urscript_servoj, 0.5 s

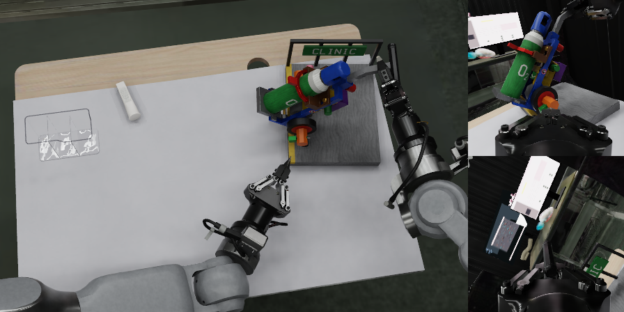R joints -54 29 2 107 122 22 10, 624 -313 244, 99 8 -12, -8 -43 -90, 15. L joints 9 -66 73 -96 -50 -6 -47, 516 -138 96, 80 -56 -22, -60 -77 -19, 0. Camera 107 29 1270, 35 -5 -94, -14 -99 0
servoj([-0.9352, 0.5140, 0.0370, 1.8716, 2.1259, 0.3846, 0.1698]) # right
rq_move(212) # right
servoj([0.1590, -1.1440, 1.2781, -1.6801, -0.8770, -0.0972, -0.8198]) # left
rq_move(255) # left

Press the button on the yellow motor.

servoj([-0.9363, 0.5108, 0.0379, 1.8731, 2.1285, 0.3795, 0.1693]) # right
rq_move(233) # right
